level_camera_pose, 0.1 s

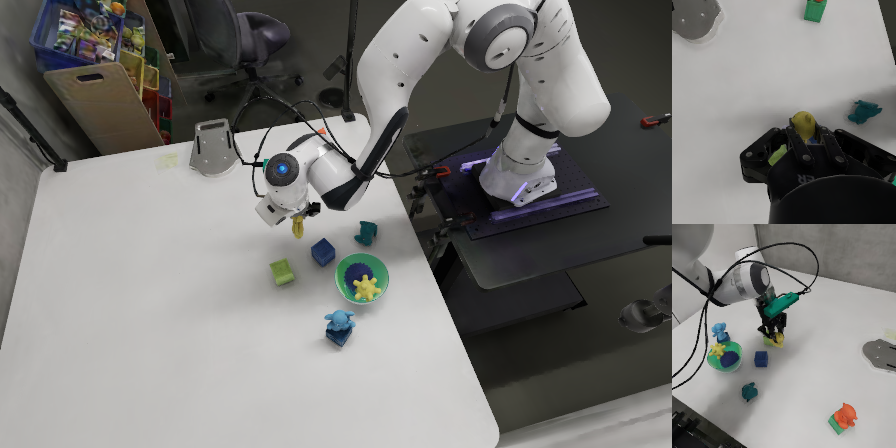R -105 886 595, 0 95 32, 100 1 -3, 33. Camera 1040, 0 84 54, 100 0 0
R474722399500595532600501497033

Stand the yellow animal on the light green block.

R469723388503595532600499494000
